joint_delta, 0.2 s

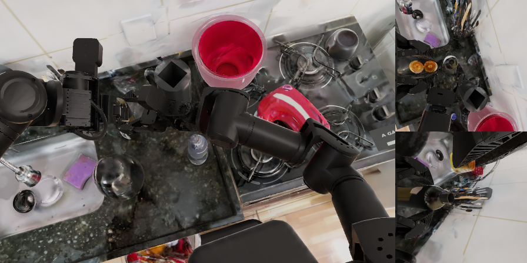R joints -46 -17 54 -96 -44 42 0, 542 166 295, 49 75 -44, 84 -55 0, 59. L joints -125 44 -116 -95 163 55 55, 481 164 410, 26 -7 -96, -29 -96 -1, 28. Camera 156 45 1170, 28 -8 -95, -28 -96 0

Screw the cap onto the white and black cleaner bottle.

R500500500500500500500459 L510474507565482540474472
